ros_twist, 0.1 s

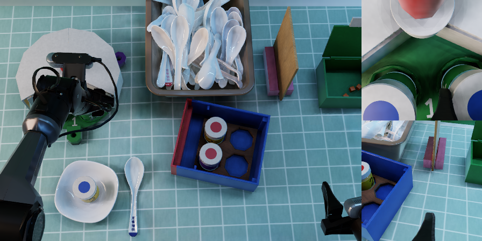R 226 -254 191, 87 16 -47, 19 -98 0, 70. L 432 237 73, 30 -2 -95, -5 -100 0, 47. Camera 53 40 1034, 33 0 -94, -1 -100 0

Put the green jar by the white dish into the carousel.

right_twist: {linear: {x: 0.000, y: 0.000, z: 0.000}, angular: {x: 0.00, y: 0.00, z: 0.00}}
right_gripper: {position: 0.070}
left_twist: {linear: {x: 0.000, y: 0.000, z: 0.000}, angular: {x: 0.00, y: 0.00, z: 0.00}}
left_gripper: {position: 0.007}
